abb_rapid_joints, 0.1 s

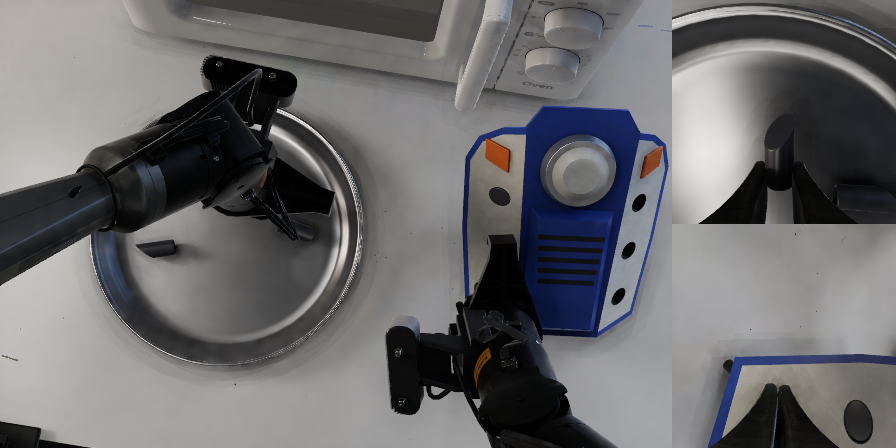R joints 49 85 -24 -75 22 17, 230 -139 58, 55 9 -83, 81 18 56, 0. L joints -33 110 -63 7 43 -38, 292 88 35, 13 0 -99, -10 -100 -1, 12. Camera 83 -32 893, 22 4 -98, 18 -98 0
T_ROB_R: MoveAbsJ [49.1,85.4,-23.7,-75.1,21.9,17.0], vmax, fine, tool0;
T_ROB_R: g_MoveTo 0.0;
T_ROB_L: MoveAbsJ [-33.4,110.3,-63.3,7.3,43.2,-38.1], vmax, fine, tool0;
T_ROB_L: g_MoveTo 12.4;

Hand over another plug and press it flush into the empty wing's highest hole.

T_ROB_R: MoveAbsJ [49.2,85.4,-23.7,-75.0,22.0,17.0], vmax, fine, tool0;
T_ROB_L: MoveAbsJ [-33.4,110.3,-63.2,7.3,43.1,-38.1], vmax, fine, tool0;
T_ROB_L: g_MoveTo 7.9;
